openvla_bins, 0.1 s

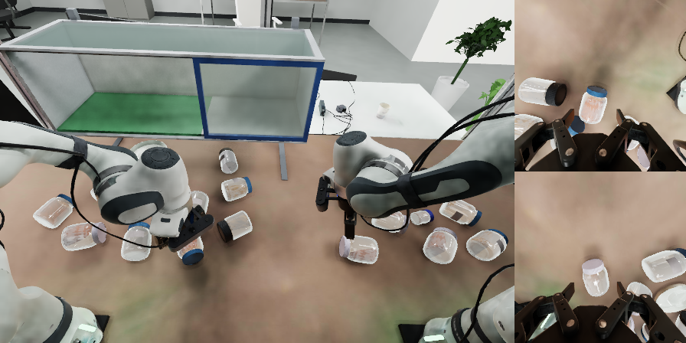R 306 180 796, 24 74 63, 30 -67 68, 88. L -221 203 741, -9 66 74, -75 45 -49, 88. Camera 822, 3 -71 -71

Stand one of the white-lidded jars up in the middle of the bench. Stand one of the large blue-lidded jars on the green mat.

126 131 129 128 126 126 255 130 131 129 128 132 133 254
